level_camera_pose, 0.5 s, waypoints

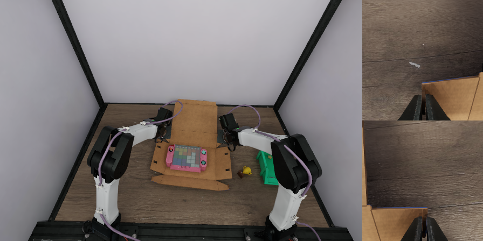R 246 746 571, 11 80 59, 99 -3 -14, 3. L -93 747 602, -1 81 58, 100 6 -6, 3. Camera 804, 1 73 68, 100 -1 0
R562687393511580559599497486003 L477687400499581558600506494003

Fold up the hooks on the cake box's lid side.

R562686391512580559599495486000 L477687400497580560600508495000
